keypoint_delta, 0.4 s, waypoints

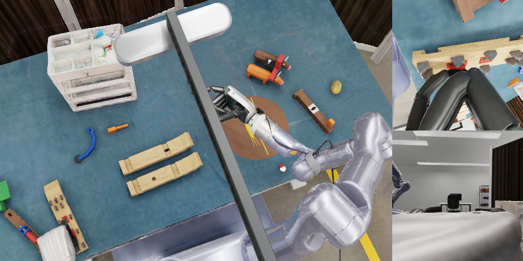R 23 1027 453, -88 -39 -27, -29 0 96, 53, tips -16 92 122, -32 131 144, -31 74 86, -43 74 67, -58 71 57. L -354 1223 144, 31 83 47, -47 -30 83, 25, tips 20 96 116, 44 113 141, 34 77 77, 47 83 63, 62 81 51. Camera 1262, 0 94 35, 100 0 0

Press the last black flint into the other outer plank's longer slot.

R500500500501500496499500505t500500500i500500500m500500500 L496498509522516460499497500t500500500
